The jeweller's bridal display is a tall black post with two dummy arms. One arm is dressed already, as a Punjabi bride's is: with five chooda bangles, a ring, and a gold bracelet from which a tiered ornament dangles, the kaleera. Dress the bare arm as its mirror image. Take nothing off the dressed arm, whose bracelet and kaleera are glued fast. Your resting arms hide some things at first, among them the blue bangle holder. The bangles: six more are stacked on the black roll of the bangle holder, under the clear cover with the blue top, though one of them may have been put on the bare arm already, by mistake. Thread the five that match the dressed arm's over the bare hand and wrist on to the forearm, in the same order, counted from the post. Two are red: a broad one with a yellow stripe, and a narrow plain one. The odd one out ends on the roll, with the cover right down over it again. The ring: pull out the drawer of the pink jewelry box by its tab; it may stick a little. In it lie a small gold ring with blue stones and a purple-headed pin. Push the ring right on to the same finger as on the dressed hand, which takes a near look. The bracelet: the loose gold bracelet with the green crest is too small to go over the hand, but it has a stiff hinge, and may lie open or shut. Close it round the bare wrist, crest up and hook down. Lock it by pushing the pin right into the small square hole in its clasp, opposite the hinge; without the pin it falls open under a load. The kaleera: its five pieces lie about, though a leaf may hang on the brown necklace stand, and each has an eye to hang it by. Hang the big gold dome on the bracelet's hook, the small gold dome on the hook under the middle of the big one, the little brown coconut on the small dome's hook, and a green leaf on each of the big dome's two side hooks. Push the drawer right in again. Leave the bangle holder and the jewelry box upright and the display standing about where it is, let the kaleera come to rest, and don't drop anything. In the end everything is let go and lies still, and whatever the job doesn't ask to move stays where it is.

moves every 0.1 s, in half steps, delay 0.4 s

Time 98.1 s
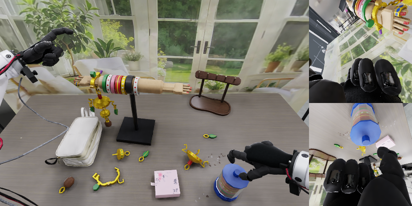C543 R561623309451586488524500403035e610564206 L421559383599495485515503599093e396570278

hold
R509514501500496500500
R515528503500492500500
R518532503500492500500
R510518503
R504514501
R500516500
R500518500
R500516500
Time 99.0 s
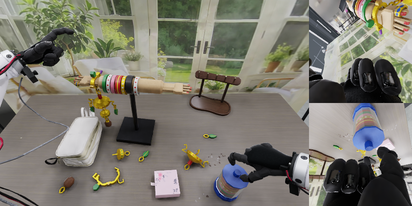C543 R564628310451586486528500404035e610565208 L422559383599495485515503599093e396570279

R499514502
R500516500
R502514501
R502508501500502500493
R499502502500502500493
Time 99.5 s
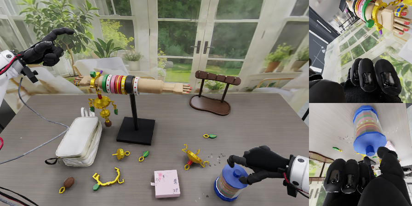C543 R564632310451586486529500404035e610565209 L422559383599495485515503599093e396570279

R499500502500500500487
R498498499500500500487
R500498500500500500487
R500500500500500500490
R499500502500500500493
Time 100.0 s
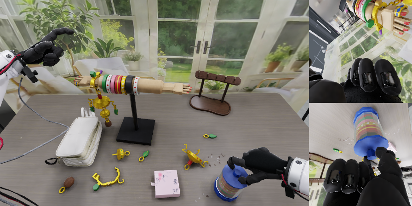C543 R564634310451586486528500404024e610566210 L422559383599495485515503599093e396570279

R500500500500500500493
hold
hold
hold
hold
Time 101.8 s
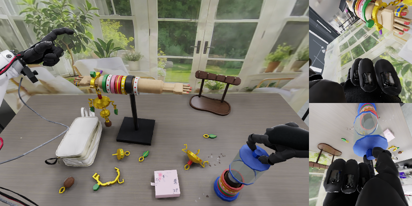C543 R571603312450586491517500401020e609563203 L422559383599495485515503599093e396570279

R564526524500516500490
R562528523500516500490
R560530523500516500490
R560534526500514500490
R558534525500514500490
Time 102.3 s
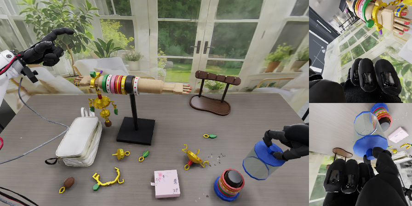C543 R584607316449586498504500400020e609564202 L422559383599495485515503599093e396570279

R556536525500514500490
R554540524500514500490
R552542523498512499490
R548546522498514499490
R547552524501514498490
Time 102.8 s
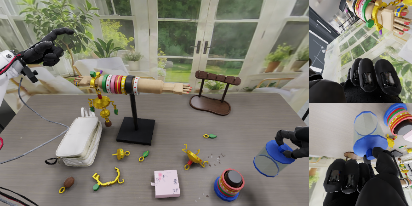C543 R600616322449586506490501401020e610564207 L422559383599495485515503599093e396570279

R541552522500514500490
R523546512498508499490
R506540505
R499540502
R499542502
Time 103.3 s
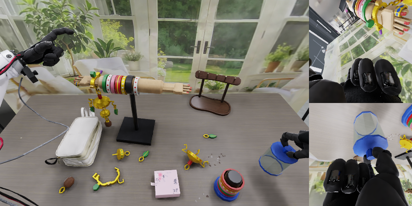C543 R611627327451586511479501402020e611565213 L422559383599495485515503599093e396570279

R499524502500500503520
R499508502500500503520
R499498504502500501513
hold
hold
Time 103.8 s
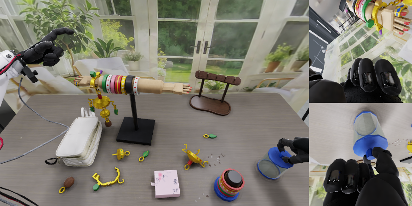C543 R613637328451587512477500403020e611568216 L422559383599495485515503599093e396570279

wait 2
R498484499
R500466500
R500454500
R500454500
R500472500
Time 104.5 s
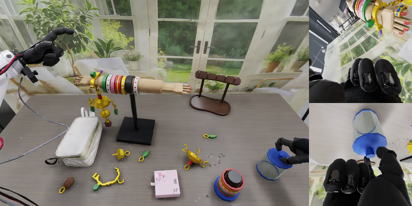C543 R613637328451586512477500403033e611568217 L422559383599495485515503599093e396570279

R502490501
R501500498
hold
hold
hold
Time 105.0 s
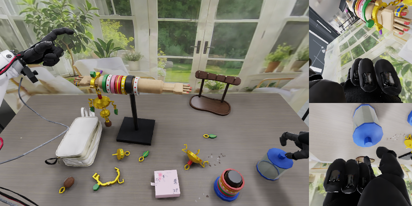C543 R613629329451586512477501403033e612565215 L422559383599495485515503599093e395571278

hold
L497512473
L495524445
L490534436
L492536435
L494536434497498500500
L495536435
L501540437498500503500
L504542436
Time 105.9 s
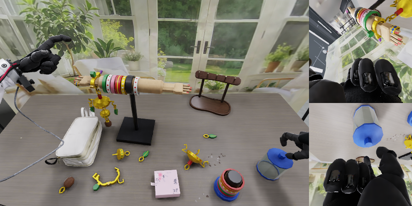C543 R613629328451586512477500403033e612565214 L421563374599494485516503599093e391577268

L505540439496500502500
L511544444
L517548446
L519548450499498502500
L524550456
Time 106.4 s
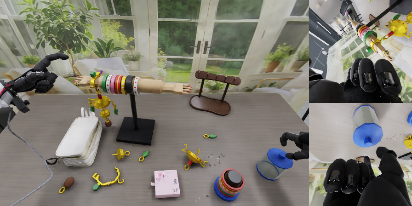C543 R613629328451586512477500403033e612565214 L422573357599495485515505599093e386584250

L534552460497500500500
L537552463
L539550469497498500500
L542550473
L540546475
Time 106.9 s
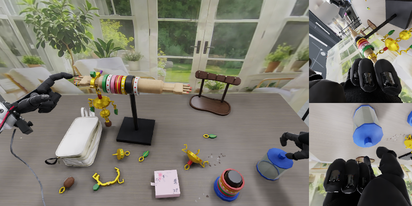C543 R613629328451586512477500403033e612565214 L428585346599496486514506599093e385588237

L526530484
L523524489497500500500
L523522492
L524524490
L517518493
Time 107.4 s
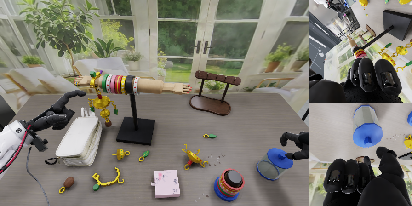C543 R613629328451586512477500403033e612565214 L436595340599496487513507599093e388592230

L515514493
L514512495
L512512497
L511512495
L511512495
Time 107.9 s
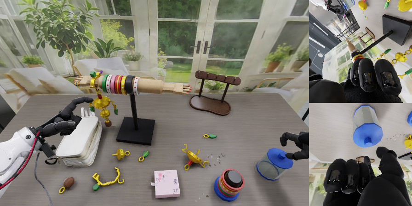C543 R613629328451586512477500403033e612565214 L440600338599497487513508599093e390594228

L508510496
L504504498
hold
hold
hold
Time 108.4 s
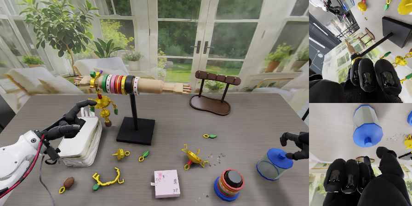C543 R613629328451586512477500403033e612565214 L443603337599497487513508599093e392595228

R492500504502502504500e498502499
R470498511507504515500e494512498
R436496520513506529500e488528496
R407492529522510545500e481542496
R385484540528514557500e472554497
R370474547530518568500e465566504
R360460554531522579500e455574512
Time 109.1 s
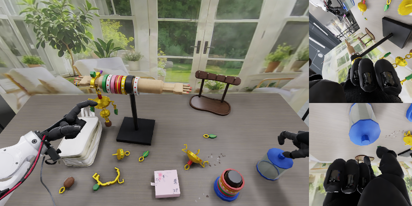C543 R608628331443580518474503404033e610568214 L443604337599497487513508599093e392595227

R357450557530524588500e448578521
R357444557525526595500e439580530
R356446556519528597500e432580540
R349450551509526597500e425574549
R337458545498520595500e421568559
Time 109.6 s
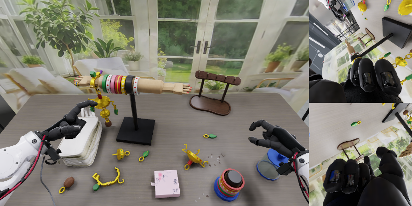C543 R578618343415523547452504412033e601582216 L443604337599497487513508599093e392595227

R323464537489514591500e416558568
R308472524482508583500e413548573
R294474509474498573500e414538574
R284472492470490562500e416526572
R288468475469484549500e422516570
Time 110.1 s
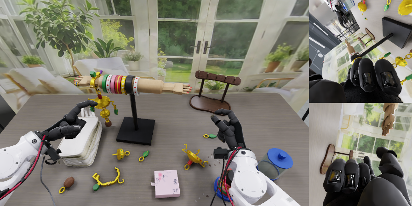C543 R543609355441457568445460427033e584599228 L443604337599497487513508599093e392595227

R300466459473478537500e430508563
R326468451476478527500e440502553
R357470449480480518500e448498544
R393474457487482511500e462496532
R436482473494488505500e478496521
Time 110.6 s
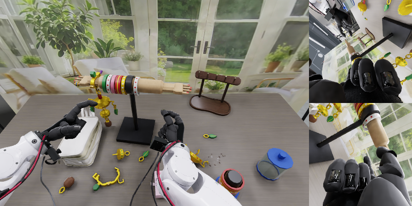C543 R500606353461452579476423441033e566605242 L443604337599497487513508599093e392595227

R474492488e490498510
R492494497
R496496499
R497498500
hold
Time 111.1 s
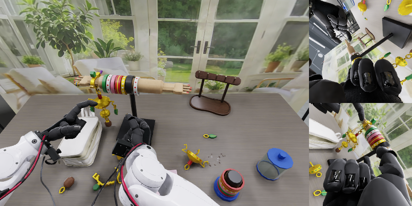C543 R473601344455459579492413451033e557605251 L443604337599497487513508599093e392595227

hold
R499498529500500500540
R499500559500500500540
R505496555500502500534
R506496554500502500517
R500498554502500501508
R505498555
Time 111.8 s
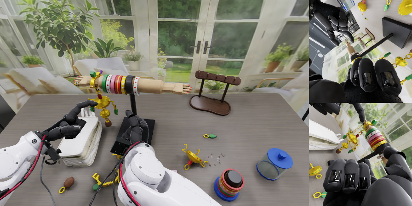C543 R472601348455459579493413451070e556605253 L444604337599497487513508599093e392595227

R504498532
R503498527
R500500527
R502498528
R502498524
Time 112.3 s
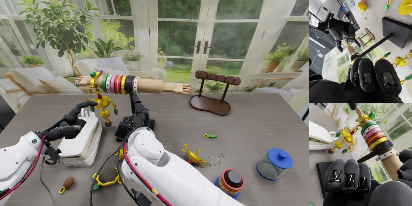C543 R473601360455458579493413450087e553602259 L444604337599497487513508599093e392595227

R502498518
R503500517
R501500516
R503500517
R501498516
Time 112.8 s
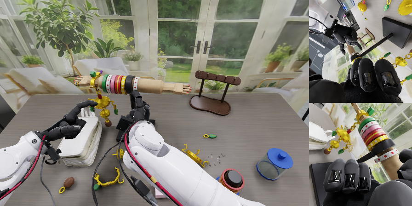C543 R473601365455458579493413450087e551601262 L444604337599497487513508599093e392595227

R501498508
hold
hold
hold
R503494512
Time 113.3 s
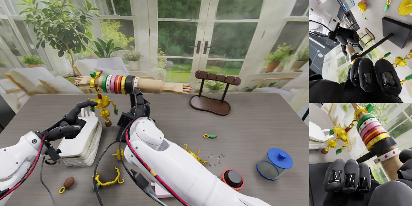C543 R473601368455458579493413450087e550600264 L444604337599497487513508599093e392595227

R505488521
R505484524
R502490514
R502492511
R502494514
R504490515
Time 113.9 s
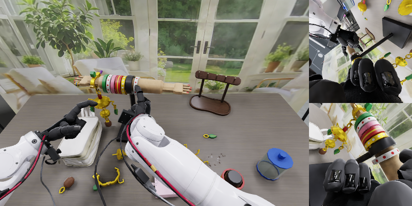C543 R473599371455458579493413451087e550599265 L444604337599497487513508599093e392595227

R504492515
R502492514
R502494511
R501496506500500500495
R500498503500500500495
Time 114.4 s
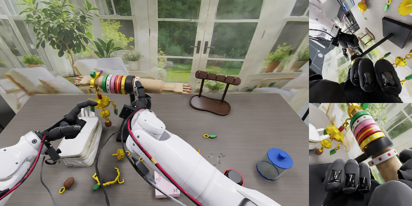C543 R474597374455458579493413450087e549598267 L444604337599497487513508599093e392595227

R500500500500500500492
R500500500500500500492
R500500500500500500492
R500500500500500500492
R500500500500500500492
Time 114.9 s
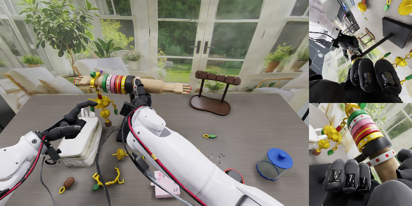C543 R474597375455458579493413450080e549597268 L444604337599497487513508599093e392595227

R500500500500500500492
R500500500500500500492
R500500500500500500495
R500500500500500500495
R500500500500500500506
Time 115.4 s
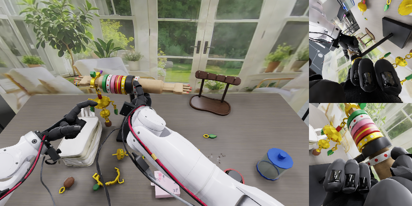C543 R474597375455458579493413450069e549597268 L444604337599497487513508599093e392595227

hold
hold
hold
R517496500
R533490499
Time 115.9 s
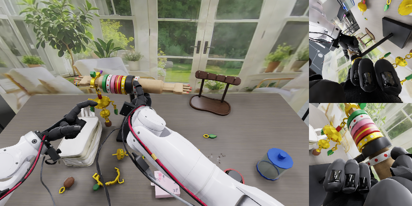C543 R474597375455458579493413450069e550597268 L444604337599497487513508599093e392595227

R557492497
R570498492
R563502491
R566502491
R570500489
R565502492
R563500491
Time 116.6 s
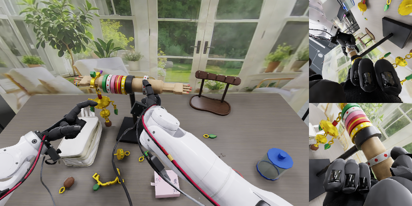C543 R486595374455458579493413451069e559598264 L444604337599497487513508599093e392595227

R568500488
R563500491
R563502491
R569500490
R565502492
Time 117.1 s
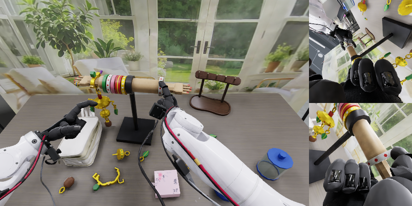C543 R499595372455458579494413450069e569598259 L444604337599497487513508599093e392595227

R564500490
R570500489
R563500491
R564502490
R570500489
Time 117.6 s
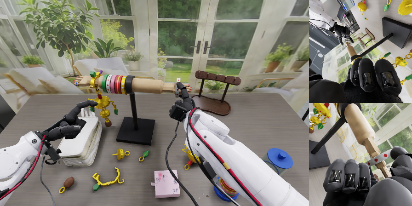C543 R516595370455458579494413450068e582595252 L444604337599497487513508599093e392595227

R565502492
R539510467499498487500
R521518441502492477500
R515522435503490475500
R514526433500490476500
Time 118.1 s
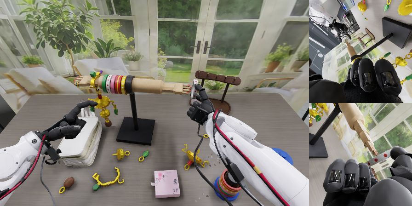C543 R532595368455458579493413450068e592590245 L444604337599497487513508599093e392595227

R510528431500490476500
R509528430500492476500
R507532429500492476500
R506534427502490474500
R506536427502490474500
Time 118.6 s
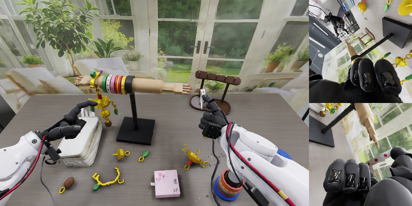C543 R536600353442467575480417448068e602582236 L444604337599497487513508599093e392595227

R506536427500490476500
R503538428500490476500
R503538431499490474500
R503540431499490474500
R503540431502490474500
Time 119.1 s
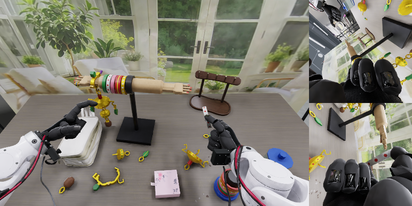C543 R538606338432477570468424444068e609572228 L444604337599497487513508599093e392595227

R501540434499490477500
R500542436498490476500
R502544435500490473500
R502540442500490476500
R501542444500490476500
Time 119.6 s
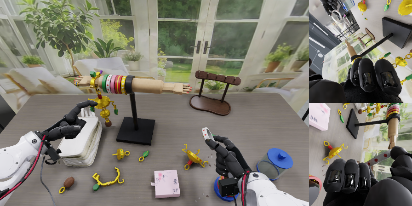C543 R539615320422494563455434439068e614562225 L444604337599497487513508599093e392595227

R502546442501490471500
R503540455498492479500
R502542457499490477500
R504548454503488468500
R506560450501488464500
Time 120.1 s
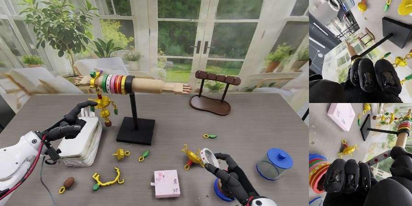C543 R539625307418512556447448433068e615559223 L444604337599497487513508599093e392595227

R504558456501488464500
R505556469501488464500
R503556475500488466500
R505552486503486465500
R505550494503486465500
